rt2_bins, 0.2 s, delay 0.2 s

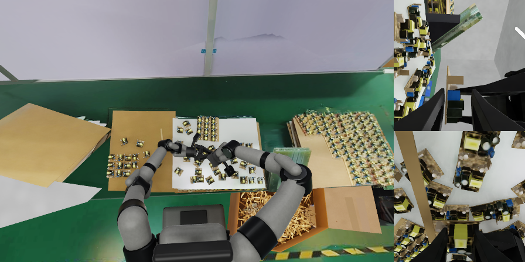R 377 -125 94, 20 11 -97, -56 83 -2, 23. L 400 -109 87, -15 -99 2, 2 2 100, 25. Camera 63 -5 1163, 40 -3 -91, -4 -100 1

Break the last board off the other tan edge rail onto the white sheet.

0 128 128 128 128 128 128 255 129 137 127 129 129 129 166
